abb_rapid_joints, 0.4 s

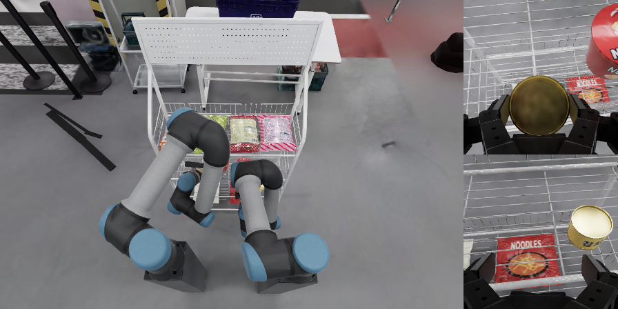R joints -172 22 89 -245 -100 10, 479 -95 -449, 71 -9 -70, -11 -99 1, 85. L joints -212 -17 134 -239 -75 -22, 475 186 -191, 57 -6 -82, -10 -100 0, 59. Camera -150 -9 1033, 53 1 -85, 2 -100 0
T_ROB_R: MoveAbsJ [-172.2,21.9,88.8,-245.2,-100.3,10.1], vmax, fine, tool0;
T_ROB_R: g_MoveTo 84.9;
T_ROB_L: MoveAbsJ [-211.8,-17.4,134.4,-239.4,-75.4,-21.9], vmax, fine, tool0;
T_ROB_L: g_MoveTo 58.6;

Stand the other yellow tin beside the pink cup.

T_ROB_R: MoveAbsJ [-174.6,22.7,87.3,-244.1,-102.7,12.5], vmax, fine, tool0;
T_ROB_R: g_MoveTo 85.0;
T_ROB_L: MoveAbsJ [-211.2,-17.9,133.6,-237.9,-75.5,-21.4], vmax, fine, tool0;
T_ROB_L: g_MoveTo 18.4;
